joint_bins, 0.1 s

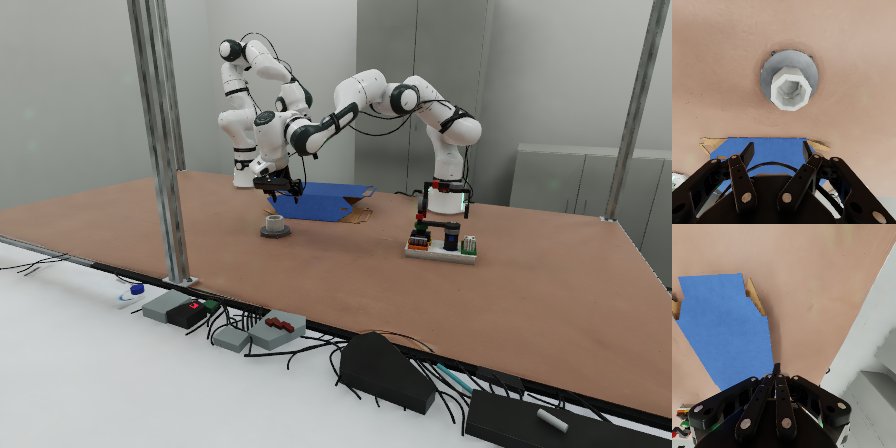R joints 65 -22 22 -160 32 157 139, 45 -82 199, -5 34 -94, -99 -17 -1, 0. L joints -39 54 1 -61 -22 95 -45, 488 34 105, -46 -11 -88, 23 -97 0, 80. Camera 1665 804 487, -85 -41 -32, -43 90 0

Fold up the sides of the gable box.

129 129 128 127 129 130 127 0 128 128 128 126 128 129 128 230
